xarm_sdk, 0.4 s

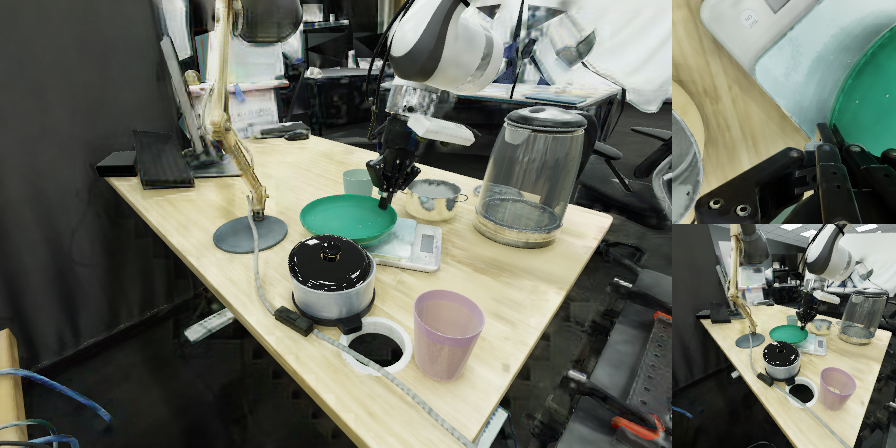R 582 68 57, 4 25 -97, 16 95 26, 3. Camera 201 538 340, 66 -58 -48, -67 -74 -1
arm.set_servo_cartesian([582.3, 67.5, 57.2, 165.2, -0.2, 170.3])
arm.set_gripper_position(28)

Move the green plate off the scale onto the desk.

arm.set_servo_cartesian([583.2, 63.2, 105.7, 165.2, -0.3, 170.6])
arm.set_gripper_position(0)
